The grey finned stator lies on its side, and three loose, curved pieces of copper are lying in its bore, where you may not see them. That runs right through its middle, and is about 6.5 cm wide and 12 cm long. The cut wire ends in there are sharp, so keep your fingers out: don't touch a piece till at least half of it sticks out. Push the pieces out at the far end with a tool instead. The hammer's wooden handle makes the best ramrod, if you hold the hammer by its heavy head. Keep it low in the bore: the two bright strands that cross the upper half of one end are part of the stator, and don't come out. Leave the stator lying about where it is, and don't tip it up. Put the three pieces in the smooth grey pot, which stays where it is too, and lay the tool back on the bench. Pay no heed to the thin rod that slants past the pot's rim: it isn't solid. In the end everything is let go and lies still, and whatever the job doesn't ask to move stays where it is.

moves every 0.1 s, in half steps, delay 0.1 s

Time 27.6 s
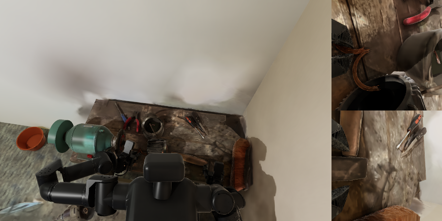C557 R570809352516569571597500477064e580747227 L449821377524580555591500460012e367731305

L498502500500498500489
L498502500500498500489
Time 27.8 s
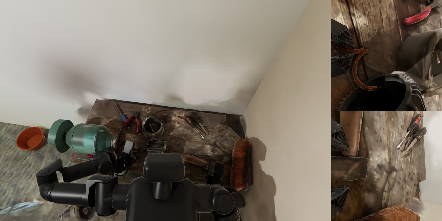C557 R570809352516569571597500477064e580747227 L450821377524580555592500460012e367731305

L510478501
L518454502
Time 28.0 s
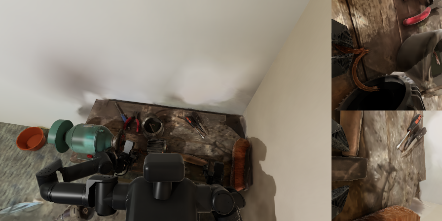C557 R570809352516569571597500477064e580747227 L449821377524580555592500460012e367731305

L526432516
L524428524
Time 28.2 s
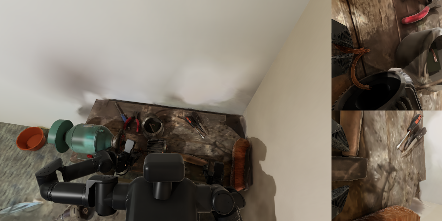C557 R570809352516569571597500477064e580747227 L451817376524581554592499461012e367731306

L516452521
L507476513
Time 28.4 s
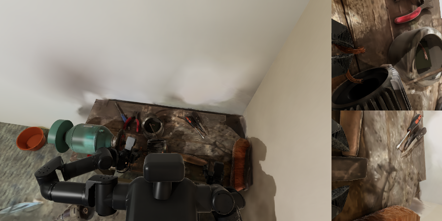C557 R570809352516569571597500477064e580747227 L453811378524580554592499461012e367730307

L500494504
L500494504
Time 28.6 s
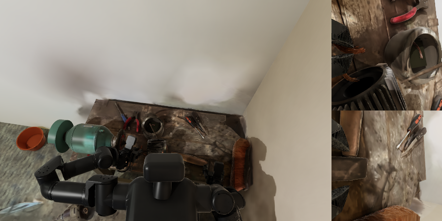C557 R570809352516569571597500477064e580747227 L454810378524580555592500460012e367730307

L500494504
L500496504
hold
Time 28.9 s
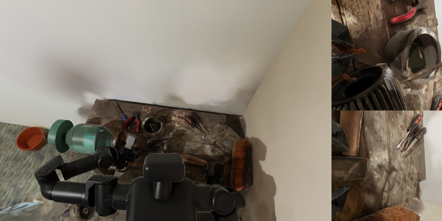C557 R570809352516569571597500477064e580747227 L454810379524580555592500460012e367730307

hold
L506472518500500496490
L511448535497500492490
